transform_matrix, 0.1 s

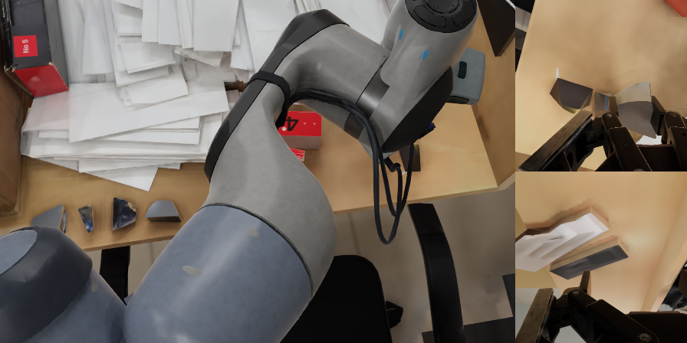R 353 -506 403, 51 -1 -86, -1 100 -2, 87. L 335 -221 59, 9 -4 -99, 90 43 7, 35. Camera 6 -11 861, 32 0 -95, -13 -99 -5
right matrix: -0.861 -0.013 0.508 0.353 -0.019 1.000 -0.007 -0.506 -0.508 -0.016 -0.862 0.403; gripper: 0.087
left matrix: -0.427 0.899 0.095 0.335 0.901 0.432 -0.043 -0.221 -0.079 0.067 -0.995 0.059; gripper: 0.035

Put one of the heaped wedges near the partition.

right gripper: 0.088
left matrix: -0.213 0.974 0.075 0.309 0.974 0.218 -0.062 -0.246 -0.077 0.060 -0.995 0.102; gripper: 0.000
